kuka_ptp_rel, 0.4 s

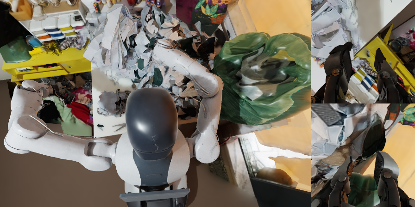R joints 38 -81 -39 -64 -8 -6 73, 638 -191 295, 57 -42 -71, 64 -32 70, 37. L joints 103 42 -66 -81 84 11 59, 423 482 250, 39 -47 -79, -51 61 -61, 33. Camera -16 -18 1176, 30 -2 -95, -7 -100 -1

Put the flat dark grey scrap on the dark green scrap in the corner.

R: PTP_REL {A1 -3.40, A2 0.72, A3 -1.95, A4 3.48, A5 -2.03, A6 -1.33, A7 -3.81}
R: GRIP(35.6)
L: GRIP(34.0)
